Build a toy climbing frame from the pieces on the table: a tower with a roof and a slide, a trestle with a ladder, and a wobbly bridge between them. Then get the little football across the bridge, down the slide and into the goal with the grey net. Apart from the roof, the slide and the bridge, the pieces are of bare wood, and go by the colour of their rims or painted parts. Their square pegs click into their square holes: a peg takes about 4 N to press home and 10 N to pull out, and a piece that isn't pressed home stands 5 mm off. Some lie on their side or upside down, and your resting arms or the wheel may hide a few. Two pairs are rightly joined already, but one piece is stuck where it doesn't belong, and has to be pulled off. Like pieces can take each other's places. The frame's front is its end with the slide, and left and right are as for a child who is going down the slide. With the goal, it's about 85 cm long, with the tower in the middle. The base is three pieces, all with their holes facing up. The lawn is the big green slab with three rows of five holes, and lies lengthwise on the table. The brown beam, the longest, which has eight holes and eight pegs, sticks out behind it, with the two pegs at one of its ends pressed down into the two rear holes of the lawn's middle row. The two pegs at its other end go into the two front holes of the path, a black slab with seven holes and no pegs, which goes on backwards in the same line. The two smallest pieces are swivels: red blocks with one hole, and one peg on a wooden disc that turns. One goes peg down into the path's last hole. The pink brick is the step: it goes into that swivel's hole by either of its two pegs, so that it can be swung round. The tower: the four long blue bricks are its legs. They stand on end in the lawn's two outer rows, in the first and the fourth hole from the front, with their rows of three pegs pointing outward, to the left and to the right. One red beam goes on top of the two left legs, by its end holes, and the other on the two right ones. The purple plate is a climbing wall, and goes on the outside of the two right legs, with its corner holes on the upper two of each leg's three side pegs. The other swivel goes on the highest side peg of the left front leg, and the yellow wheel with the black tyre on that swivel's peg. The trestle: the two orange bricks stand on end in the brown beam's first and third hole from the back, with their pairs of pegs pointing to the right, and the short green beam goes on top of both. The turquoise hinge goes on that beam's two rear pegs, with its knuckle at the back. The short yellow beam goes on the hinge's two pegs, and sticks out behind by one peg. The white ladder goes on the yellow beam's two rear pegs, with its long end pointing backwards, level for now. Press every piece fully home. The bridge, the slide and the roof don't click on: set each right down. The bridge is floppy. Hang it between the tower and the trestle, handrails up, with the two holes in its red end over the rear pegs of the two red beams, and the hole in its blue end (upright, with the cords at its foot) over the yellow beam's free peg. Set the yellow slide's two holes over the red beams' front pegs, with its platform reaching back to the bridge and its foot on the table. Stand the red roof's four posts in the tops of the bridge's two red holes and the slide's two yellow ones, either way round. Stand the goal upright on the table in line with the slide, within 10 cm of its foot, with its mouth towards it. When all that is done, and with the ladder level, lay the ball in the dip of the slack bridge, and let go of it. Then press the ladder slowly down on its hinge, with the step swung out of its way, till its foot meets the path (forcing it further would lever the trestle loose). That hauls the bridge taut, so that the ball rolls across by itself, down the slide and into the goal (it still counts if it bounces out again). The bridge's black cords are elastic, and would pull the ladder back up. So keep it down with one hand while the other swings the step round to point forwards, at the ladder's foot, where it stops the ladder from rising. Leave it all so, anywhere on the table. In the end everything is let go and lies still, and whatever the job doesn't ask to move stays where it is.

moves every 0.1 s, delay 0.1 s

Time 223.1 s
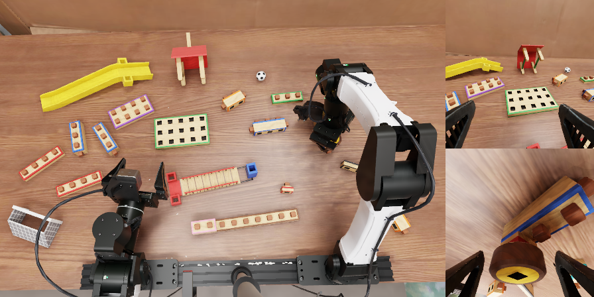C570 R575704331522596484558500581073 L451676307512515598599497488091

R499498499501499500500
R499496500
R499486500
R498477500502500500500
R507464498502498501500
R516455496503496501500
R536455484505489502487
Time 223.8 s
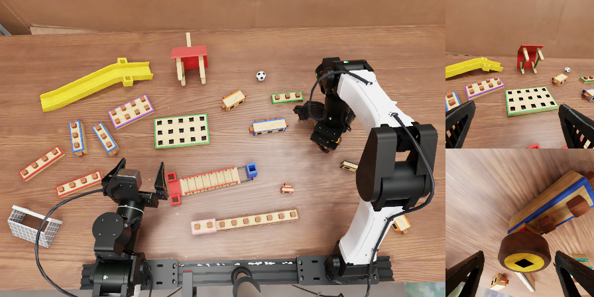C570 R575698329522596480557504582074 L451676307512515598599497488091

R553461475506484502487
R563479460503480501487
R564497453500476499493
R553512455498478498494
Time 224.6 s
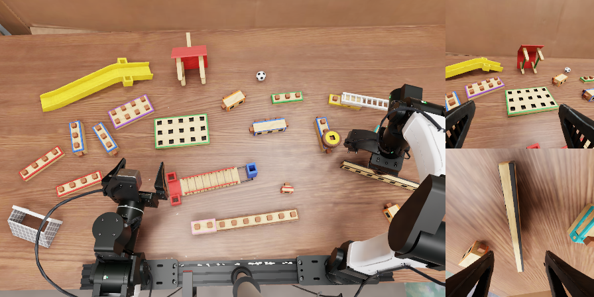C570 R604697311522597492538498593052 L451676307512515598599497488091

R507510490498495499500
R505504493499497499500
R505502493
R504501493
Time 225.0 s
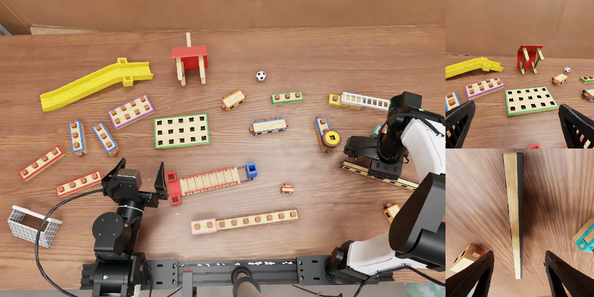C570 R605701310523597493534499594052 L451676307512515598599497488091

R504500493
R504500493
R504500493
R503499495
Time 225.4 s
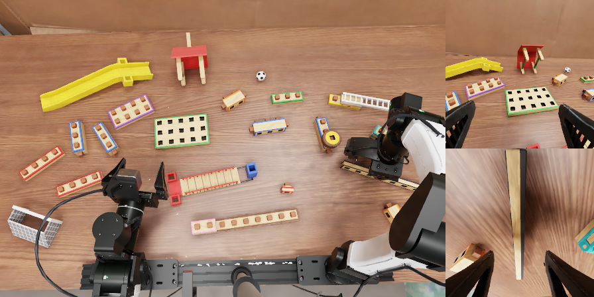C570 R605702309522597492533500594052 L451676307512515598599497488091

R502498498
R501497499
R501498500
hold
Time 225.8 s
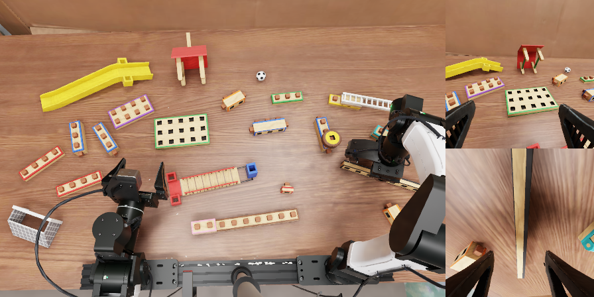C570 R606701308523597492533500595052 L451676307512515598599497488091

hold
hold
R501503500
R501505500
R502511499
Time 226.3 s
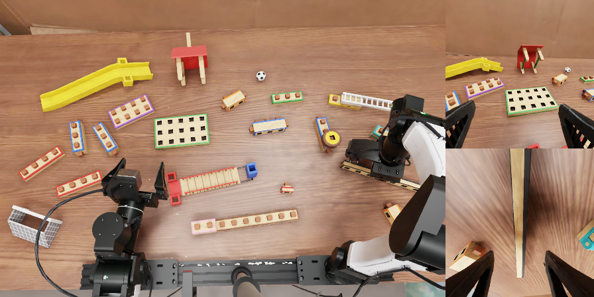C570 R606702309524597493533499594052 L451676307512515598599497488091

R502517499
R502522498
R502526496497500500500
R501526495495500501500
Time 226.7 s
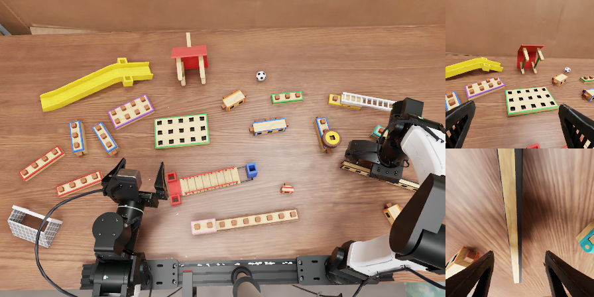C570 R607705310525597496533495594052 L451676307512515598599497488091

R500523494495500501500
R500518495496500501500
R500514495496500501500
R499511495496500501500
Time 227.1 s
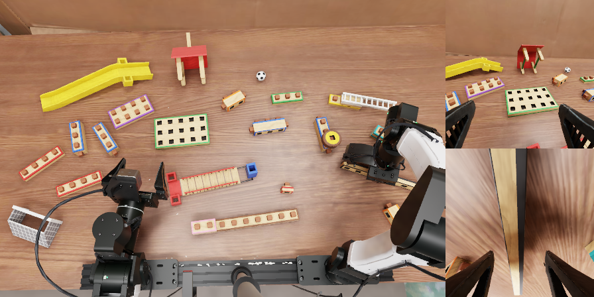C570 R608710309525597495533496594052 L451676307512515598599497488091

R499510496496500501500
R499509497497500502500
R499509497497500502500
R498509497497499502500
R498507498497499501500
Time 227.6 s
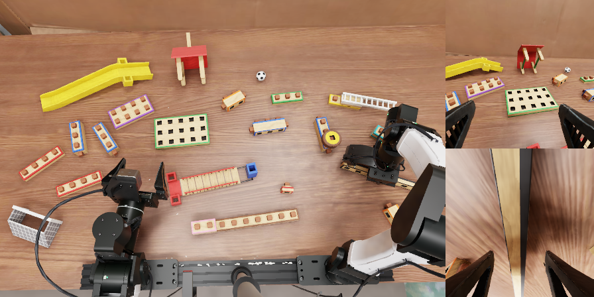C570 R608711308525597494533498594052 L451676307512515598599497488091

R498504499499500501460
R499502500499500501460
R499500500500500500469
R499500501500500500484
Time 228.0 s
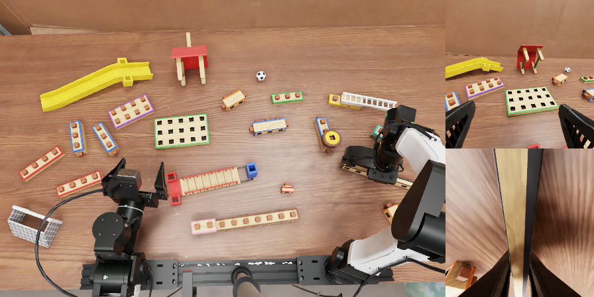C570 R608712308525597493533499594016 L451676307512515598599497488091

R499500500500500500485
R499500500500500500485
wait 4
R500498501
R501495502502500499490
R499485503 L502498502
R497476504 L504496504499501500500
R491459502505501500490 L509490510497503500500
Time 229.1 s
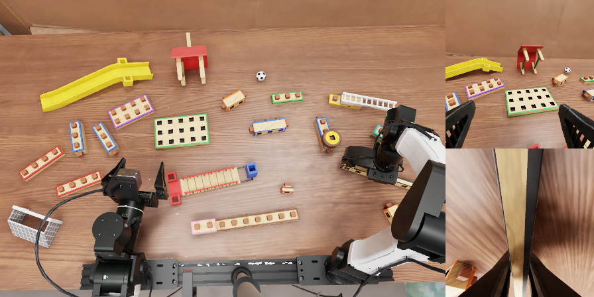C570 R607712306523597489533503594016 L452676307513515598599497488091

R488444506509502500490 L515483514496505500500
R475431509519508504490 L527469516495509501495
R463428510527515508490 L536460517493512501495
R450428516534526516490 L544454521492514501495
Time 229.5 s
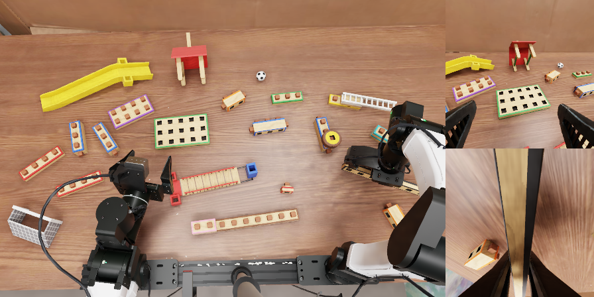C570 R601695302521598495537496593016 L460670312523525594597496477087

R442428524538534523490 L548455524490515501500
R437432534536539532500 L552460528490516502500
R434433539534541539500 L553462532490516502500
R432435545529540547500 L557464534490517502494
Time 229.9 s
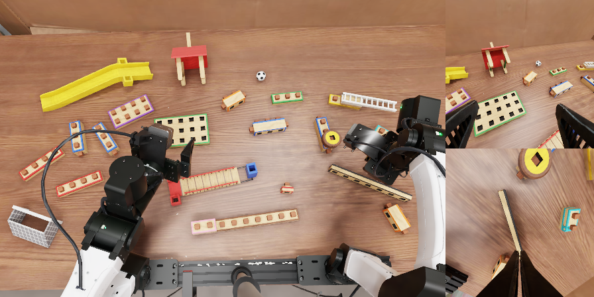C570 R585676310503596527568478570000 L476659322537539584592495462085

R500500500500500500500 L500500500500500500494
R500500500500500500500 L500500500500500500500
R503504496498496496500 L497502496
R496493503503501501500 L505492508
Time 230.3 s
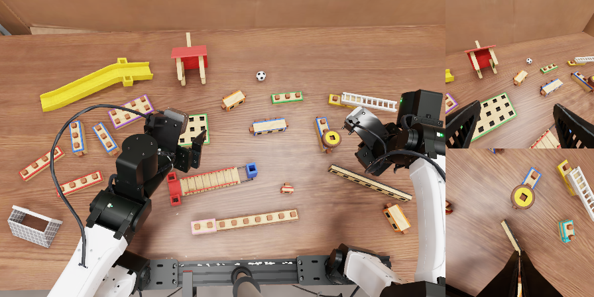C570 R581674313497595532575481563000 L480657324540543581591494458079

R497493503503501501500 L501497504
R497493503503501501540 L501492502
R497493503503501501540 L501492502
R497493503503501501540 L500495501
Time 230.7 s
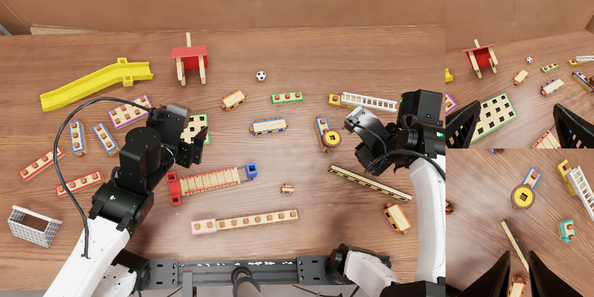C570 R581674313497595532576481563028 L481658325540544580591494458079

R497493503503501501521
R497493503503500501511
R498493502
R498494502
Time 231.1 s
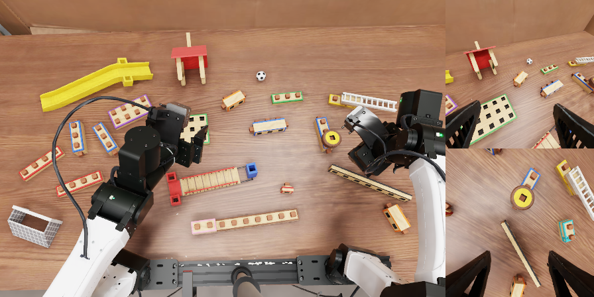C570 R581674313497594533576481562059 L481657325540544580591494458079

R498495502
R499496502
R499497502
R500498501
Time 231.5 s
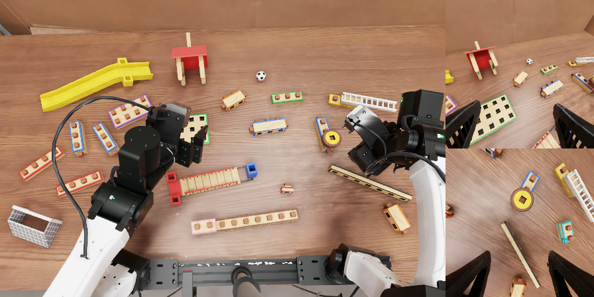C570 R581673313496594534576481562059 L481657325540544580591494458079

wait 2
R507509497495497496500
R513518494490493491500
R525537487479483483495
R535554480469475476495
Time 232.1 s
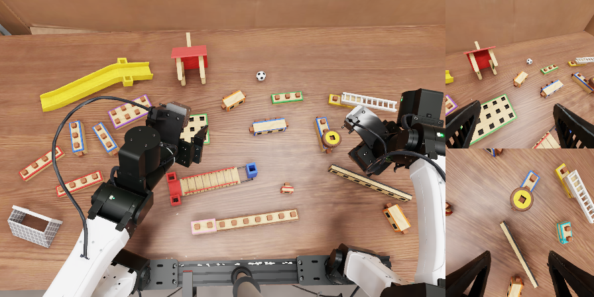C570 R582675313499596529572480567057 L481657325540544580591494458079

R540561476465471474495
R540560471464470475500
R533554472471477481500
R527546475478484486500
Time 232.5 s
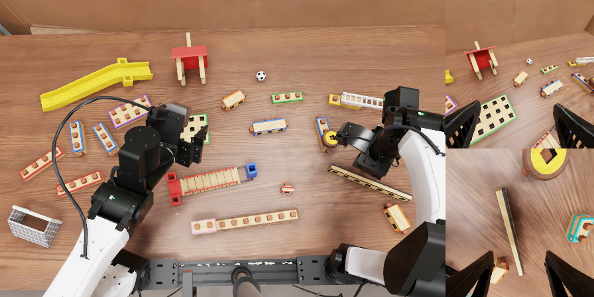C570 R591690310513599505551489585053 L481657325540544580591494458079

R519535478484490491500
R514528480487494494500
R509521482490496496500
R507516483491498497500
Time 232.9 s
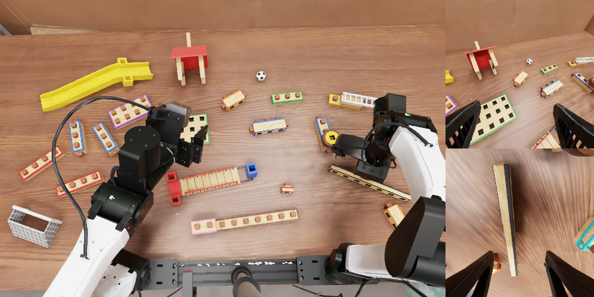C570 R595698309521598498541493591053 L481657325540544580591494458079

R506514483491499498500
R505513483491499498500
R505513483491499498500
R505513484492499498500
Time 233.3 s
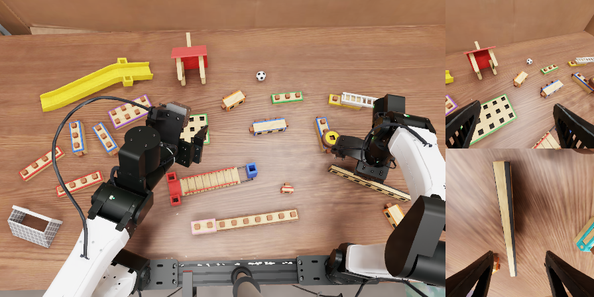C570 R595699308522597497540494591053 L481657325540544580591494458079

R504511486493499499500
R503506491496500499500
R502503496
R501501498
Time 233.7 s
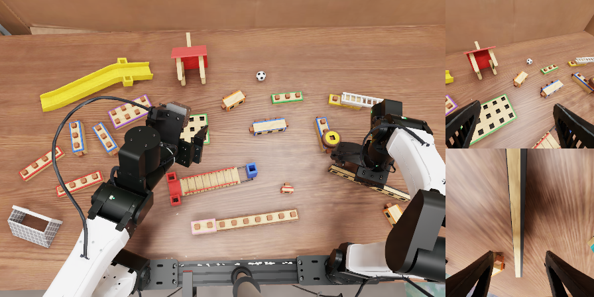C570 R597701305523597492540498592053 L481657325540544580591494458079

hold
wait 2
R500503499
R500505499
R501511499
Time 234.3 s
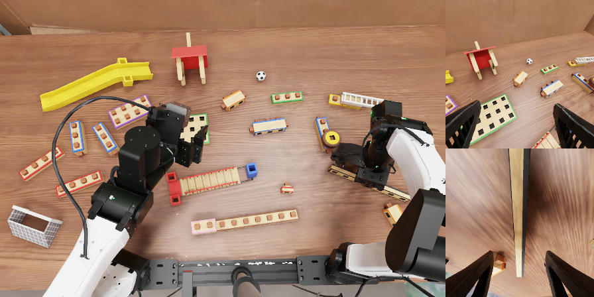C570 R597702304523597491540499592053 L481657325540544580591494458079

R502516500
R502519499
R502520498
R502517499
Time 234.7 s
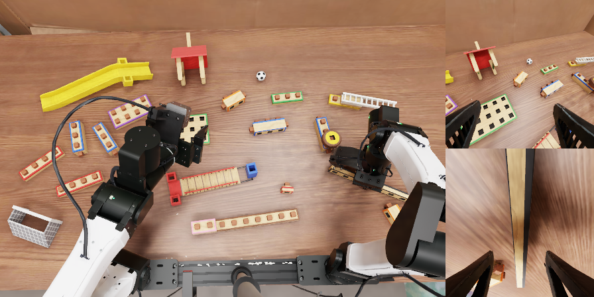C570 R597707304523597491540499592053 L481657325540544580591494458079

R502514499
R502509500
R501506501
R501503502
